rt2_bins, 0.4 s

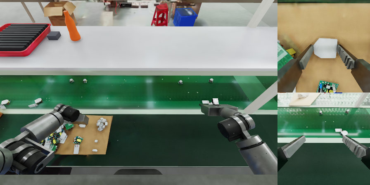R 534 -420 216, 73 0 -68, 0 -100 0, 77. L 509 396 19, 21 -2 -98, -6 -100 1, 47. Base. Camera 82 -2 881, 64 0 -77, 0 -100 0

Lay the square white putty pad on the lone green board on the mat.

0 128 128 128 128 128 128 2 128 128 128 128 128 128 122 128 128 128
